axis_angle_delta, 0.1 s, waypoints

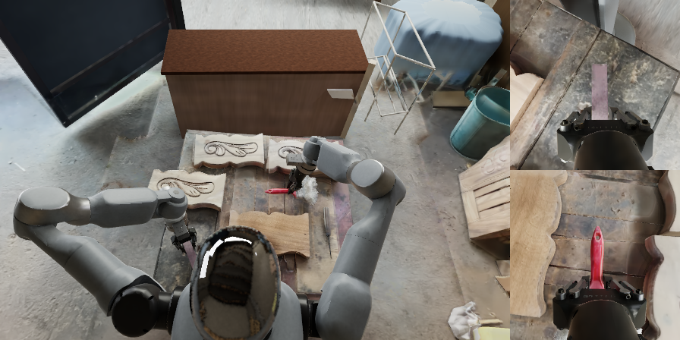R 573 -161 44, -3 24 -97, 99 10 0, 25. L 280 222 41, -18 -10 -98, -49 87 0, 30. Camera -118 -22 1235, 55 1 -83, 6 -100 3

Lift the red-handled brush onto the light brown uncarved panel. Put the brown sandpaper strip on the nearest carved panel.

right position: -0.2 0.0 1.2; rotation: 0.65 0.20 -0.73 0.4; gripper: 0.5
left position: 0.2 0.1 1.2; rotation: -0.21 0.32 0.92 0.8; gripper: 2.4
